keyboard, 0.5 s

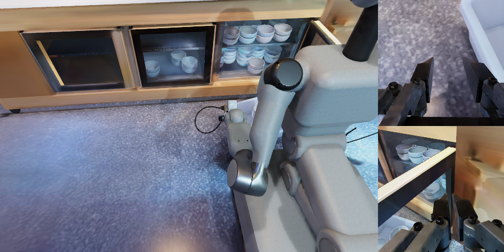R 867 555 1029, -62 33 71, 75 -1 66, 7. L 203 988 873, -4 75 67, 100 0 5, 34. Camera 1198, 0 77 64, 100 0 0

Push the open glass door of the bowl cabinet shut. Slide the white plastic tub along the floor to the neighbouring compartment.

R> a31 f32 s24 k2 q8 l2 x7 L> d45 f16 w5 k7 q8 l1 x1
